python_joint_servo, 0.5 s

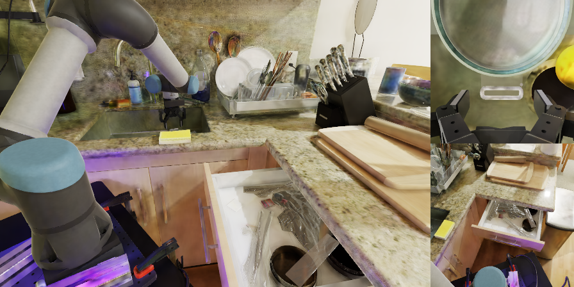R joints -152 -44 81 -128 -90 137, 572 456 74, 1 1 -100, -94 33 0, 70. Camera -7 -453 513, 62 63 -46, 71 -70 0
arm.servo_j([-2.655, -0.768, 1.420, -2.232, -1.568, 2.396])
arm.gripper.move(0.070)

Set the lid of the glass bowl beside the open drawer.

arm.servo_j([-2.658, -0.752, 1.429, -2.253, -1.567, 2.394])
